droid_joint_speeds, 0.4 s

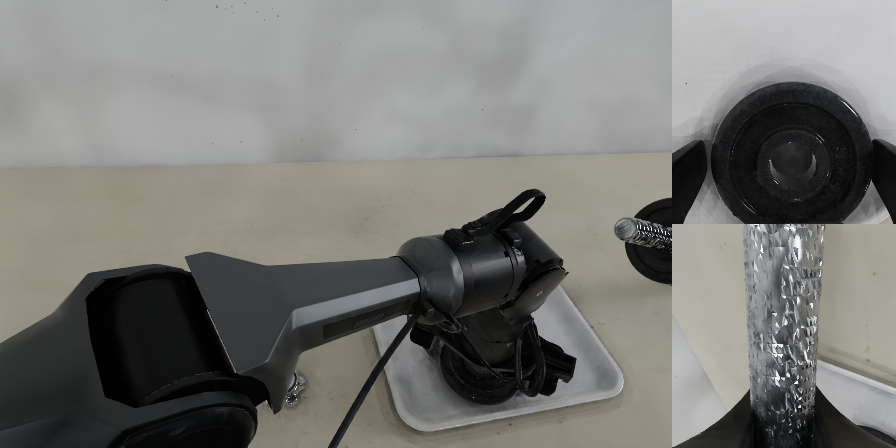R joints -38 109 -63 59 57 8, 374 -402 110, 50 48 -72, -83 4 -55, 21. L joints -61 146 -123 9 59 -36, 294 -172 18, 21 -12 -97, -48 -88 1, 99. Camera 7 -10 487, 75 0 -66, -2 -100 -2

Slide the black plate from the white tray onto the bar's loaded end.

[0.00, 0.00, 0.00, 0.00, 0.00, 0.00, 1.00, 0.00, 0.01, -0.03, -0.01, 0.02, 0.01, 0.25]
